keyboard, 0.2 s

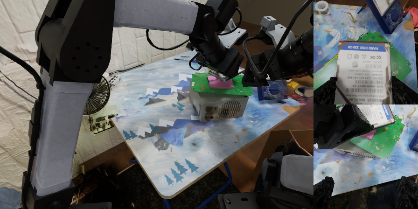R 249 263 400, -19 82 54, 95 1 31, 87. L 199 299 513, 54 73 41, 62 -2 -79, 67. Camera 461, -2 64 76, 100 4 0

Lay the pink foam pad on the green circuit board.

L> x11
